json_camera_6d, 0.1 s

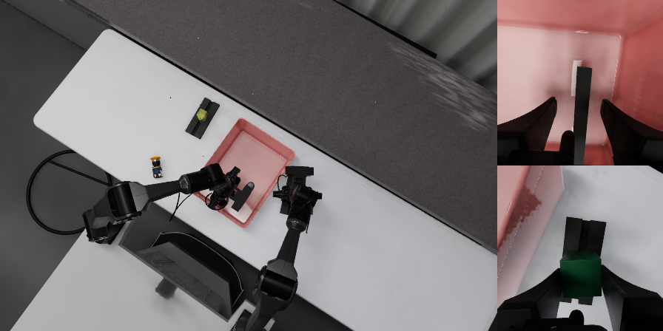R 160 96 1248, 3 2 100, 100 4 -3, 47. L -67 94 1252, 16 27 95, -55 82 -14, 59. Camera 1303, 0 -19 -98
{"right": {"position": [0.160, 0.096, 1.248], "rotation": [0.042, -0.999, 0.017, 0.999, 0.041, -0.028], "gripper": 0.047}, "left": {"position": [-0.067, 0.094, 1.252], "rotation": [0.817, 0.503, -0.283, -0.554, 0.820, -0.142], "gripper": 0.059}}

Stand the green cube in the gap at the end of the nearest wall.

{"right": {"position": [0.160, 0.096, 1.248], "rotation": [0.042, -0.999, 0.017, 0.999, 0.041, -0.029], "gripper": 0.035}, "left": {"position": [-0.066, 0.093, 1.242], "rotation": [0.817, 0.502, -0.285, -0.553, 0.821, -0.141], "gripper": 0.060}}
